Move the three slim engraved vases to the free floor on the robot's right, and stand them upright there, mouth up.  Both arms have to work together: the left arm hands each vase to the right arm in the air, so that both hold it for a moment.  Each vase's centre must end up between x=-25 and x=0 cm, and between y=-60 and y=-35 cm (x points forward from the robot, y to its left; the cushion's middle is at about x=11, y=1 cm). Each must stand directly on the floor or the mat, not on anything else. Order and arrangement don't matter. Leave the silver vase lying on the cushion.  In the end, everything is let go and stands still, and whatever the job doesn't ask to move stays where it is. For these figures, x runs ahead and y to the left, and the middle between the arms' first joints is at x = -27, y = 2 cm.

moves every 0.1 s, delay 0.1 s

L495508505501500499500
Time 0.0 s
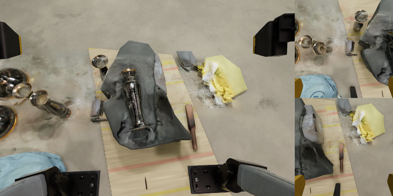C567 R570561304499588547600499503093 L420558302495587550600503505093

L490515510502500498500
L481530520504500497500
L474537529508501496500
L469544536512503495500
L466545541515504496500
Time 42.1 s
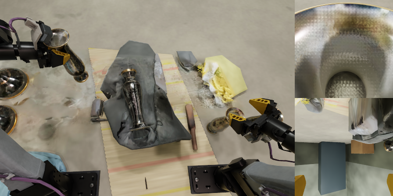C567 R578620295451549572417500444092 L427604340577547544550499414048

R461472514497482500500 L525421436502496495490
R459472510497482500500 L534434433502497495490
R458472508497481500500 L541444430501498495490
R455471504497481499500 L549452432501498495490
R454470501497481499500 L556458436502498495490
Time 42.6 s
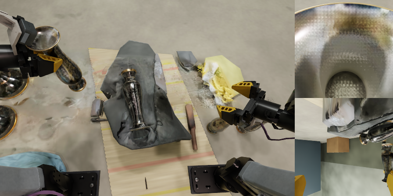C567 R560610300432549554437499422092 L438585316575547547553499415048

R453470496498482499500 L561465446503499495490
R454469492498482498500 L560470456504499495490
R454469487498482498500 L562475471505504496490
R454469484498482498500 L566478479506507496490
R455470480498482498500 L571482489506510496490
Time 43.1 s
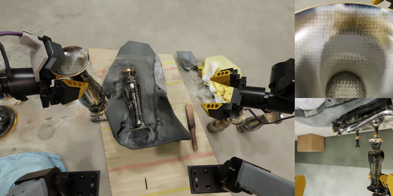C567 R540599297419549532463499407092 L466580296580548536544494411048

R456470478498482498500 L572484496508509496490
R463476485499484498500 L572483506510508495490
R468482492499486498500 L572482514511507494490
R473490500499488498500 L565482520512505493490
R475495506499488498500 L558478522513503492490
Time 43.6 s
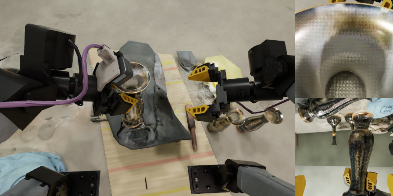C567 R524591292413549511487499401092 L496587289584553513523487404048

R477498508499488498500 L546467522516501490490
R477497508501488498500 L540457523518500488490
R478496505503489498500 L532451523518500487490
R479495503503489498500 L527450521518500486490
R482496502504490498500 L519452519517499487490
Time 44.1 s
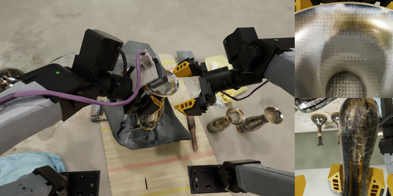C567 R515592293413549495503495400092 L509591291583554508518487403048

R483496502504491498500 L514454516516498487490
R485497500503492498500 L511454515515498488490
R487497500503492498500 L510453515515498488490
R490498501503494498500 L510454515515499488490
R491498500503495498500 L510454515515499488490
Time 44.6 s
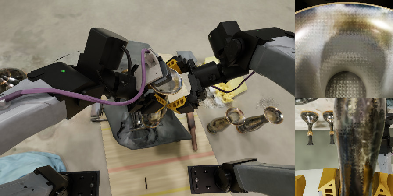C567 R510592294414549487513496401092 L510590292584554509518488402048

R494498499502496498500 L509457513515499488490
R496497500503497498500 L507465510513499490490
R498497501503498498500 L505472506511500492490
R498498500502498498500 L503478505509500494490
R498497500502499498500 L503485504506500496490
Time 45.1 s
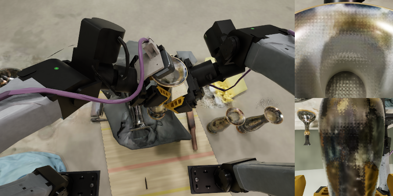C567 R509592293414549485515496401092 L512582294587546514519495402048

R498498501502499498500 L502492503504500497490
R498498500 L501497502
hold
hold
L499502499
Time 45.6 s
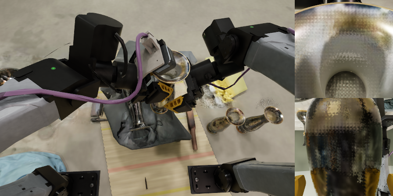C567 R508592293415551484517498401092 L513579295589543516519499402048

L499502499
L499502499
L499502499
L499503499
L499503499
L500503499
R500498500501500501460 L500503499
R500498500501500501460 L500503499
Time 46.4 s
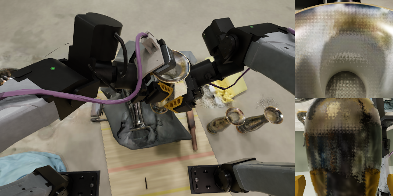C567 R508592294415551484517497401072 L513579295589543516519499402048

R500498500501500501474 L500503499
R500498500501500501481 L499503499
R500498500501500501481 L499503500
R500499500501500501481 L499503500
L499503500
L499503500
L499503500
L499503500
L500503499499500501528
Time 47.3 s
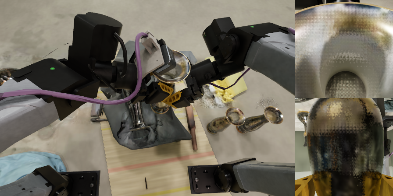C567 R508591294415551485516498401066 L513579295589543516518499402048

L500504499499500501528
L499505499499500501520
R499497500 L498512498495500503500
R499497500 L498516497494500504500
R498497500 L498516497494500505500
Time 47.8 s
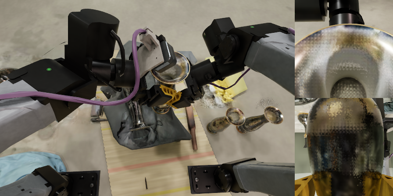C567 R508592294416552485516498401066 L513575296590539518518503402074

R508497500500502502490 L490516495494497504500
R519497502500505502490 L482515493494495504500
R539500501500512502490 L466512488495490503508
R555502498499516502490 L452503487498485502508
R565507489498519502490 L441499487499481501509
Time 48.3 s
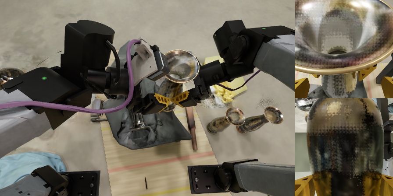C567 R519593296415553497504500400066 L506579291589541520523499403081

R567510483497518503490 L439501487499479502506
R565513478497517503490 L446507490496480503506
R562513476496516503490 L454512491495482504500
R559514473496515503490 L464514494494486504500
R558517470494514503490 L469515495493488504500
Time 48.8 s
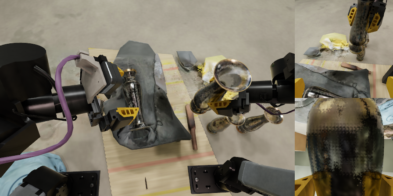C567 R550598294419551528471506404066 L487575286584538539542502409089

R557521466492514504490 L476513497494490504500
R555521464492513505490 L480512496495492503500
R553520461492513507490 L487511497496495503500
R551519460492513508490 L491510499496496503500
R551517458493513509490 L495508499497498502500
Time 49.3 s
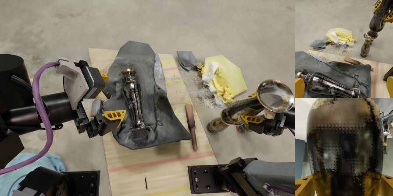C567 R579608285432552552443507418066 L481577285580541545549500413089

R552515458494513509490 L495507500498498502500
R549518458495514510490 L495506501498498502500
R545521458495515511490 L495506501498498502500
R539531461496516512490 L496505500
R538539465496518511490 L498504500
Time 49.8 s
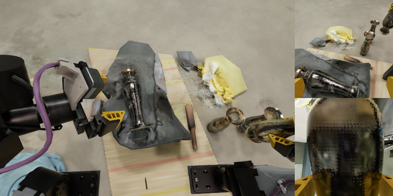C567 R606618271450552570421506439066 L480578284579542544550498413089

R533551471497519510490 L499503501
R530558476498521510490 L499502501
R526565482498522510490
R525569487500524510490
R520569492500524509490
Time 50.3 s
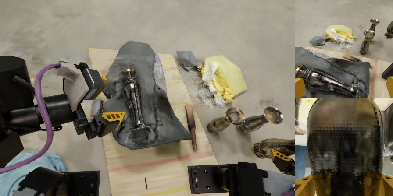C567 R620642261470552580407504463066 L480578284579543544550498413089

R516569495501524509490
R511567497501523508490
R506565499502523509490
R501560500503518509490
R499555501503514509490
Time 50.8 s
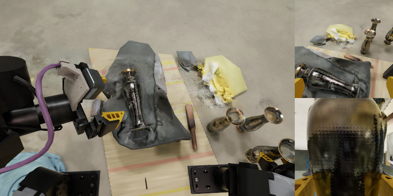C567 R628667259491553584401504487066 L480579285578543545550498414089

R497544501503510508490
R497536501503507507490
R496526501503505506490
R493522502503504507490
R489514503504503508490
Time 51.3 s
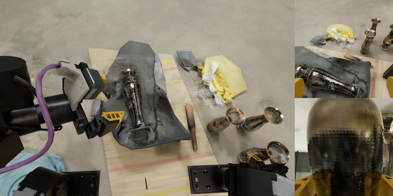C567 R630681259497554584400505493066 L480579285578543545550499414089

R487509503504503510490
R486506503504503510490
R486505503504503510490
R484505504504503510490
R484505503504503510490
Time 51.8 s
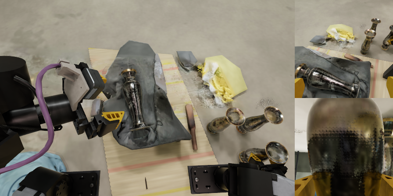C567 R630682259497553585400505494066 L480579285578543545550499414089

R485504503503502509490
R489501502502501507490
R493498502502501505490
R496497502502501504490
R496498501501500503490
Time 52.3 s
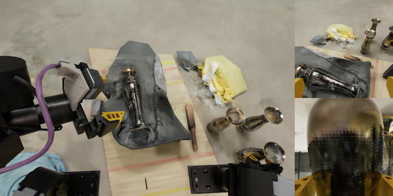C567 R628683260496551586400499496066 L480579285578543545550499414089

R497499500
R498500500
hold
hold
hold
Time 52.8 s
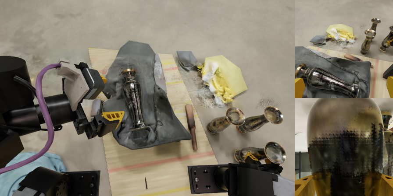C567 R627683260495550586400497496066 L480579285578543545550499414089

R499503500
R499506500
R500507500
R500507499
R501504499
R502502499
R502501499499500498528
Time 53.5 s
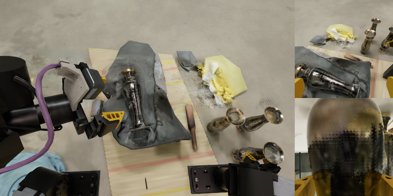C567 R626685260495550587400496496066 L480579285578543545550499414089

R502501499499500498528
R501502499499499498520
R500505497497498498500
R500506497496498499500
R500505497496498499500
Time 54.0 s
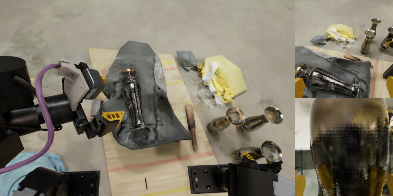C567 R627683260496547588400496497092 L480579285578543545550499414089

R499500491496502499500
R499495484496505499500
R499488477497509498500
R502482472496511496500
R506478470496511494500
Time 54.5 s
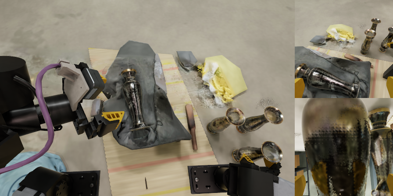C567 R624681255502547588401492507092 L480579285578543545550499414089

R507477470495511493500
R501474466495513494500
R494471463495516495500
R492470465495513495500
R494471468494509495500
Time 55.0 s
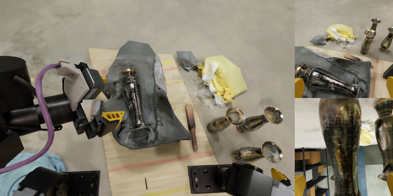C567 R622670242524547585405493530092 L480579285578543545550499414089

R496475477495502496500
R495476484496498498500
R493480491498497500500
R493483493498497501500
R496488495498497501500
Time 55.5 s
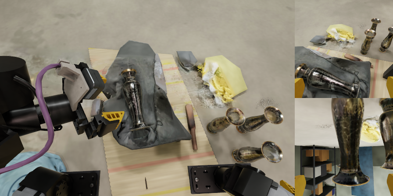C567 R620662236529548583406497534092 L480579285578543545550499414089

R498492496497497500500
R499494497497497500500
R500495496497497499500
R501495496497498499500
R502496495497498499500
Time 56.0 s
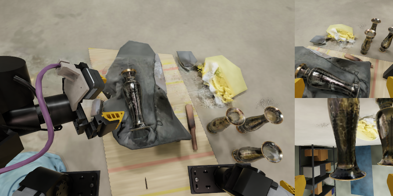C567 R619661236527548583406496533092 L480579285578543545550499414089

R502497496497499499500
R501498497
hold
hold
hold
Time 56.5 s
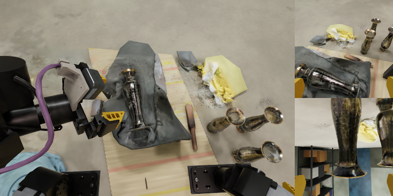C567 R620660235527550582405498532092 L480579285578543545550499414089

hold
hold
hold
hold
hold
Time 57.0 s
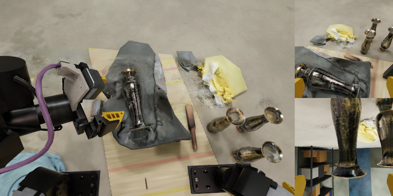C567 R620660235527550582405498532092 L480579285578543545550499414089

hold
hold
hold
hold
hold
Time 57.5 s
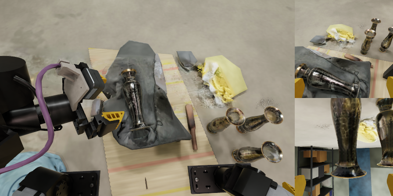C567 R620660235527550582405498532092 L480579285578543545550499414089

hold
hold
hold
hold
hold
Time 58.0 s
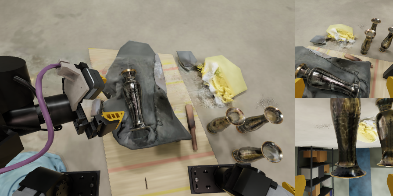C567 R620660235527550582405498532092 L480579285578543545550499414089

done
